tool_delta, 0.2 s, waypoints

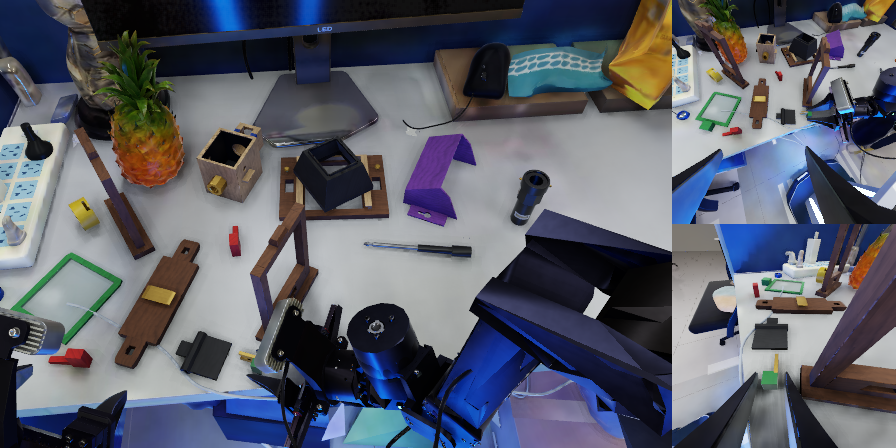R -87 599 243, -88 39 26, 28 0 96, 28. L -227 439 159, 19 64 74, 97 0 -24, 88. Camera 607, 0 80 61, 100 0 0

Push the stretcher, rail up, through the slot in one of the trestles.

R501501498500500500501 L500500500
